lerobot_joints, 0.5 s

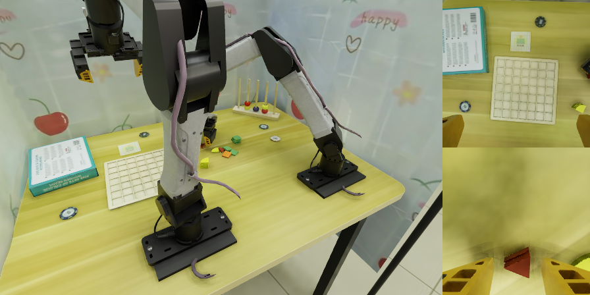R joints 40 129 99 -61 1 86, 330 45 19, 0 0 -100, -73 -69 0, 39. L joints 14 77 99 -84 5 12, 274 281 312, 47 2 -88, 2 -100 -2, 94. Camera -331 327 474, 73 -40 -56, -48 -88 0
{"right_j1.pos": 39.9, "right_j2.pos": 129.0, "right_j3.pos": 99.5, "right_j4.pos": -60.6, "right_j5.pos": 0.6, "right_j6.pos": 86.4, "right_grip.pos": 42, "left_j1.pos": 13.9, "left_j2.pos": 77.2, "left_j3.pos": 98.6, "left_j4.pos": -84.1, "left_j5.pos": 5.5, "left_j6.pos": 11.8, "left_grip.pos": 100}

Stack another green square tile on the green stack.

{"right_j1.pos": 39.4, "right_j2.pos": 120.1, "right_j3.pos": 94.7, "right_j4.pos": -58.2, "right_j5.pos": 0.0, "right_j6.pos": 66.4, "right_grip.pos": 34, "left_j1.pos": 13.9, "left_j2.pos": 77.2, "left_j3.pos": 98.6, "left_j4.pos": -84.1, "left_j5.pos": 5.5, "left_j6.pos": 11.8, "left_grip.pos": 100}
